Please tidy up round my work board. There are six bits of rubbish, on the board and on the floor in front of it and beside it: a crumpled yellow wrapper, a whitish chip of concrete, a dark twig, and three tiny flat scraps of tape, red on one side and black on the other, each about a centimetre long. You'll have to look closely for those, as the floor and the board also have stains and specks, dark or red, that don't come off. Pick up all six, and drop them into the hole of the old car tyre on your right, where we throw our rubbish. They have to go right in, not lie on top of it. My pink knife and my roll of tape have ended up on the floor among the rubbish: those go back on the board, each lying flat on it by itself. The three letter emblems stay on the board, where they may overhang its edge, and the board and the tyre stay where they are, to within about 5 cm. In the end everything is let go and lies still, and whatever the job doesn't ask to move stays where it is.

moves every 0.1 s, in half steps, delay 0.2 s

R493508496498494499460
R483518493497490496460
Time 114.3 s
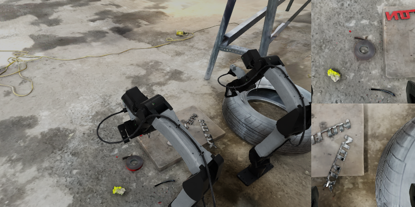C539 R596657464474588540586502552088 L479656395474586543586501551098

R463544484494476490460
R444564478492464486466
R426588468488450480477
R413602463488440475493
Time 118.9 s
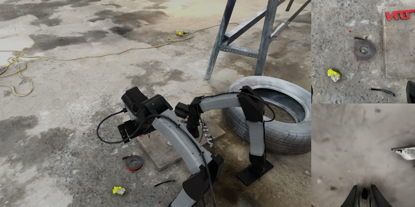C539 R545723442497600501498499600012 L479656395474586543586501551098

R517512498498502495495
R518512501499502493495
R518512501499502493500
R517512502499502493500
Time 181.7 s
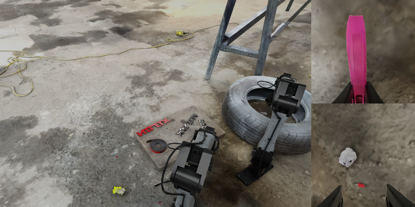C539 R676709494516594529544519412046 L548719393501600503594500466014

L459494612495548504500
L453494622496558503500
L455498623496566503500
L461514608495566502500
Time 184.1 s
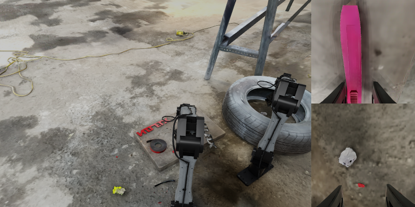C539 R676709494516594529544519412046 L534722431499600498564499423029

L504426518508500498500
L502440517510500499500
L503456515510500499500
L501468510508500498500
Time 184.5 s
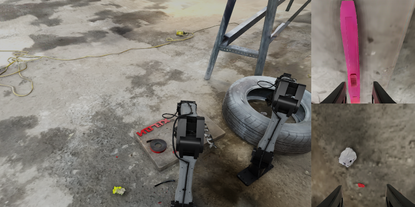C539 R676709494516594529544519412046 L534716431499600497564498423029

L501468510508500498500
L503468511508500498500
L503468511508500498500
L504474509508500498500
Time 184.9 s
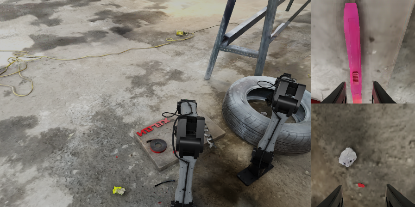C539 R676709494516594529544519412046 L534715432499600497564498423029

L503480504507500499500
L502484501
L502490501
hold
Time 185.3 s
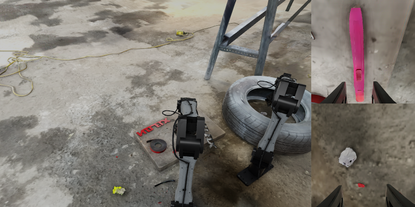C539 R676709494516594529544519412046 L534712433499600500564501423029

hold
hold
R496486498500498500479 L494496490500494500540
R494472494497496501479 L487490479503490499540
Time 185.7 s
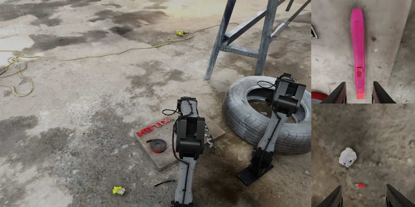C539 R676709494516594529544519412046 L534712433499600500564501423029

R482434488496490500490 L467474448507478499529
R475394491500484496500 L447466418510466499512
R447360480504474493500 L427452393515448497505
R419344464505464491500 L415444377520436497500
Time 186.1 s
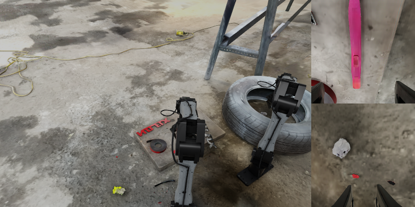C539 R673704489512597522545514412026 L530707425499600504569503428079

R387360449505454491500 L409442367520424497500
R374384439505448491500 L407444362518416496500
R361418425501440494500 L409450363516408495500
R355446415496436495500 L410452366516402495500
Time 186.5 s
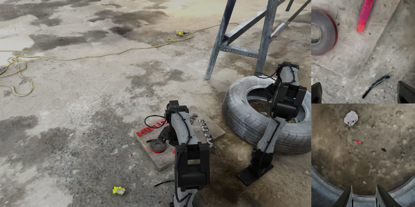C539 R653680478510597524565512425026 L512691401495598521593512466079

R349476405493426496500 L417456374515398497500
R348494402490420497500 L421460383515396497500
R349508401489410496500 L426464395514396499500
R351514402489402494500 L424458401515396502500
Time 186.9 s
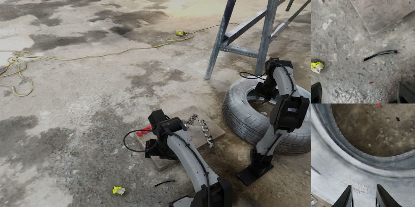C539 R630674464503597524587509451026 L499682380483595526598513516079

R361522405490398492500 L425452404516396504500
R370526408490396492500 L426452402516396504500
R378532410490398492500 L425452399515396506500
R382534412491398491500 L425450397516396509500
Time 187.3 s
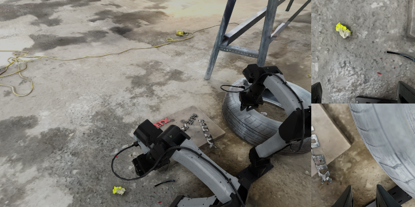C539 R602677447492598519599506514026 L485671360462591519565511575079

R382538412494398490500 L421446390517398511500
R379542413496396491500 L414448384517398511500
R373552411495400488500 L413454393515412510500
R367558406494400485500 L418460400515424510500
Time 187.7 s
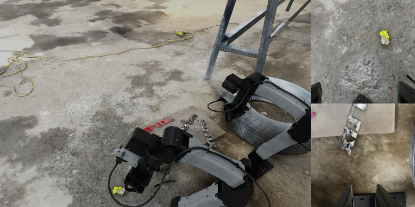C539 R583680434486598512579504561026 L475661344448585504519507598079

R366564403497408485500 L439472425510446508500
R364566402498414487500 L455482445509462505500
R362562406499424490500 L471496470504478500500
R357558407501430494500 L480500482503486499500
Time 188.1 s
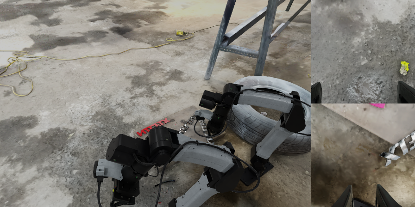C539 R560692417490599503537501593026 L465656331445583491486501599079

R357560407501438494500 L483504489501492498500
R357566407501442494500 L483506489501494498500
R361574409501446494500 L485508490
R364580411500450496500 L484508491
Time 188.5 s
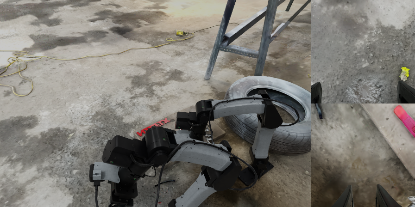C539 R536703402495600500503500600026 L465655330444582490482500598079

R383580422500458496500 L487508495
R400578433500464496500 L493504496
R430558452499474497500 L497502496
R455544466499480497500
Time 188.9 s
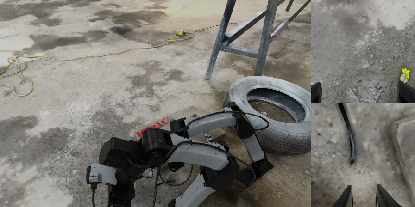C539 R516717390499600500481500598026 L463656329445583490481499598079

R477522480500486500500
R487510486500490500500
R493506487500492500500
R495508488500494500500
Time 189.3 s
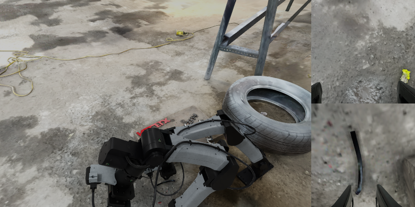C539 R511721387499600500475500597026 L463656329445583489481500598079

R497508489
R497508489
R497508489
R497506494
R499504497
